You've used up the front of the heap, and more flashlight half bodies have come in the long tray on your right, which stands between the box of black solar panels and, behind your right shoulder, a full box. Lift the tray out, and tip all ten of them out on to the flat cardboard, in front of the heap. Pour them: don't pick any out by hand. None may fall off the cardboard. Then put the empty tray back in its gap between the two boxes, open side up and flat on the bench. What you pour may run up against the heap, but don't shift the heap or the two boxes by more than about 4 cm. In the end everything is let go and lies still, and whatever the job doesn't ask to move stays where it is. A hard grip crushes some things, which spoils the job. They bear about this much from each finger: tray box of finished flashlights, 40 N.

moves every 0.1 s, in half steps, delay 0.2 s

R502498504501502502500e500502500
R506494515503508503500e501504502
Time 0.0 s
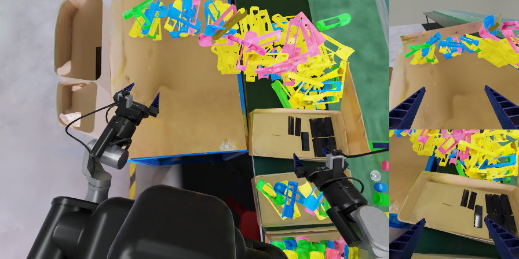C579 R607697270487560579598499517104e602609166 L458692330535525590593501463104e415688205

R517488528507516506500e504508505
R521482539511524510500e506512508
R526480545512530512500e507516510
R532482547511536515500e508518514
R536482547511542519500e510520518
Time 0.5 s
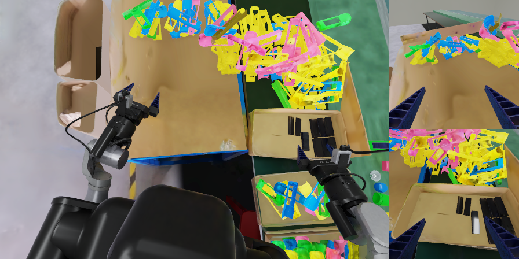C579 R611693276495555583600504503104e603611167 L458692330535525590593501463104e415688205

R538486542510546522500e511522519
R539494533506548524500e512522523
R536504523502550525500e512520527
R533516510498550525500e511518530
R523526497494550527500e512516532
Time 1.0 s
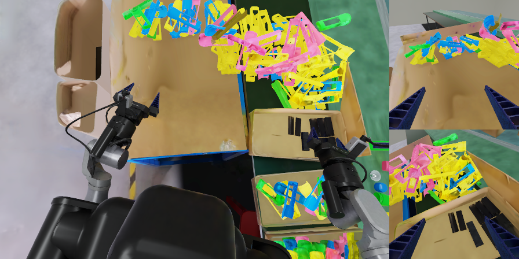C579 R623691286522550584589524462104e605616172 L458692330535525590593501463104e415688205

R513532485488548527500e510514533
R503536472483546525500e509510535
R493538459479544522500e509508535
R482538449474540520500e508504534
R474532441473536518500e506502533
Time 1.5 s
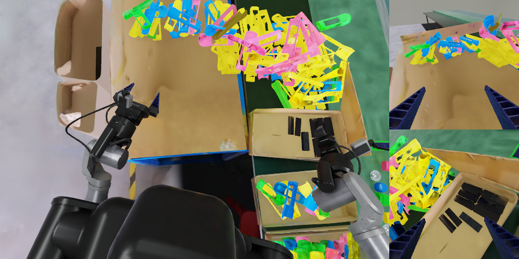C579 R628699282543566561555535424104e608619180 L458692330535525590593501463104e415688205

R472524436472532515500e505498531
R470520432470528511500e504496529
R471510434471524508500e502496525
R473502438475520507500e503494521
R476498445478516505500e501494517
